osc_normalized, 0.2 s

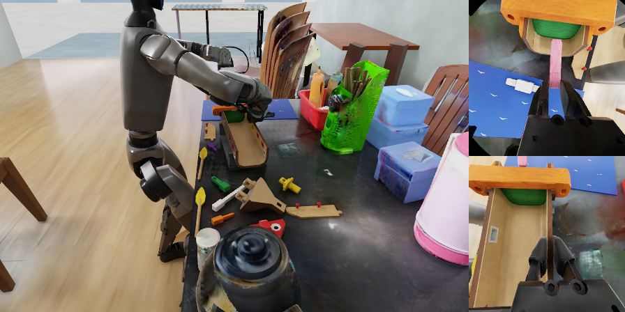R 280 -87 92, 15 67 -73, 98 -21 0, 8. L 272 120 97, -9 -47 -88, -99 11 4, 15. Camera -124 -886 519, 33 78 -54, 92 -39 0

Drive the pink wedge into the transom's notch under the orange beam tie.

[0.000, 0.000, 0.000, 0.000, 0.000, 0.000, 1.00, 0.006, -0.034, -0.015, -0.010, 0.002, -0.052, 1.00]
